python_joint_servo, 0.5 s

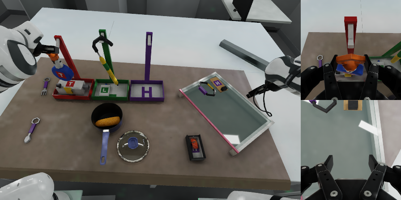R joints -12 -8 -8 -126 12 130 -52, 531 -565 210, 22 11 -97, 44 -90 0, 70. L joints 27 -21 -24 -134 -32 159 29, 608 473 344, 71 1 -71, 1 -100 0, 59. Camera 5 0 851, 57 -2 -82, 4 -100 5
right.servo_j([-0.217, -0.134, -0.144, -2.208, 0.203, 2.262, -0.914])
right.gripper.move(0.070)
left.servo_j([0.472, -0.373, -0.414, -2.334, -0.565, 2.768, 0.504])
left.gripper.move(0.059)

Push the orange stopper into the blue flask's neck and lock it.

right.servo_j([-0.217, -0.145, -0.145, -2.215, 0.214, 2.261, -0.915])
left.servo_j([0.473, -0.379, -0.415, -2.337, -0.561, 2.766, 0.499])
left.gripper.move(0.018)
